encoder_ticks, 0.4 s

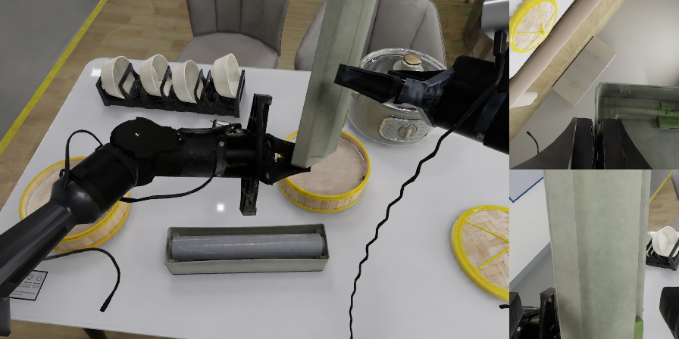R joints -2 76 -89 63 52 -24, 344 -117 461, 63 75 -20, 58 -62 -52, 89. L joints -28 97 -84 -75 53 -41, 323 -49 337, 23 -94 -27, 58 -9 81, 1. Camera 13 -6 734, 59 4 -81, 7 -100 0
2031,2910,1033,2767,2644,1775,89,1726,3155,1088,1199,2650,1587,1

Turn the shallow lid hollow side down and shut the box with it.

2079,2955,1003,2765,2600,1767,90,1722,3158,1084,1141,2653,1594,0
